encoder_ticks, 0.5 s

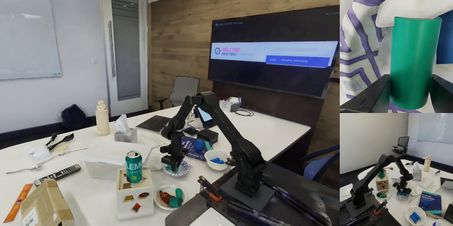R joints -7 145 87 -38 -5 -20, 386 -30 38, -10 10 -99, 23 -97 -12, 25. Camera -179 566 636, 68 -65 -33, -68 -73 4
1972,3702,3034,1616,1992,1816,25

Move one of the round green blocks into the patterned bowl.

1970,3710,3034,1624,1991,1814,0
